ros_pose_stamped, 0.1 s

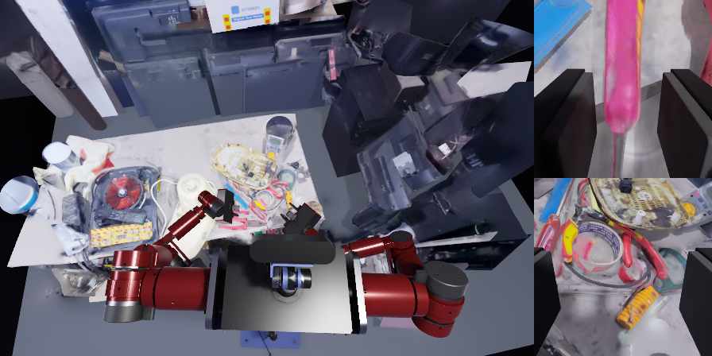R 364 -41 209, 71 47 -53, 69 -60 39, 51. L 422 209 28, 12 -37 -92, -99 0 -13, 25. Camera -85 47 1392, 46 1 -89, 3 -100 1
right_pose: {position: {x: 0.3643, y: -0.0408, z: 0.2088}, orientation: {x: -0.752, y: -0.446, z: -0.485, w: 0.025}}
right_gripper: {position: 0.0508}
left_pose: {position: {x: 0.4221, y: 0.2088, z: 0.0280}, orientation: {x: 0.683, y: -0.702, z: 0.181, w: 0.087}}
left_gripper: {position: 0.0250}

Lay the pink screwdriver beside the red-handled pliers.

right_pose: {position: {x: 0.3641, y: -0.0410, z: 0.2086}, orientation: {x: -0.753, y: -0.445, z: -0.485, w: 0.025}}
right_gripper: {position: 0.0497}
left_pose: {position: {x: 0.4220, y: 0.2087, z: 0.0336}, orientation: {x: 0.683, y: -0.703, z: 0.181, w: 0.088}}
